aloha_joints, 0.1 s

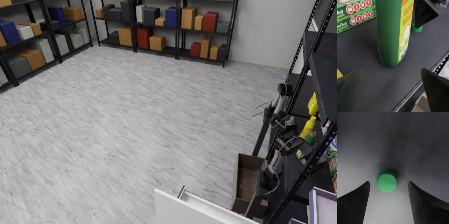R joints 41 87 45 -14 8 10, 263 -188 38, 51 28 -82, 49 -87 1, 56. L joints -82 106 24 80 -37 0, 159 25 87, 71 -70 -3, -70 -71 -1, 87. Camera -277 -1420 1267, -31 73 -61, 92 39 0
[-1.423, 1.854, 0.416, 1.397, -0.639, -0.009, 0.99, 0.724, 1.517, 0.790, -0.243, 0.131, 0.168, 0.65]

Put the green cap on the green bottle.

[-1.355, 1.916, 0.553, 1.344, -0.560, -0.006, 1.00, 0.741, 1.555, 0.750, -0.182, 0.143, 0.177, 0.65]
